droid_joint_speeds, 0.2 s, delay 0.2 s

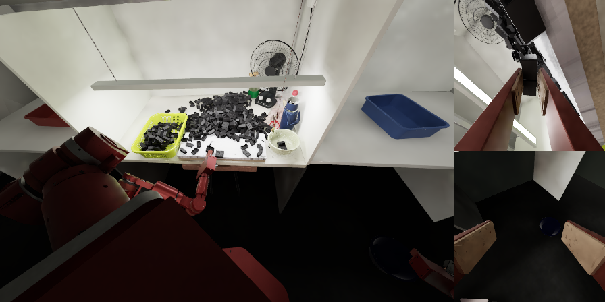R joints 118 -77 -86 -77 19 52 -10, 592 -396 -26, 76 2 -65, 2 -100 0, 74. L joints 72 60 -15 -79 61 97 -3, 426 513 32, 80 60 0, -32 42 -85, 15. Base. Head 42 50. Camera 110 51 663, 46 47 -75, 66 -75 -6

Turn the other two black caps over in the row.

[0.00, 0.00, 0.00, 0.00, 0.00, 0.00, 0.00, 0.00, 0.09, 0.12, -0.07, 0.18, 0.10, -0.05, -0.91, 1.00, 0.000, 0.000, 0.00, 0.00, 0.00]
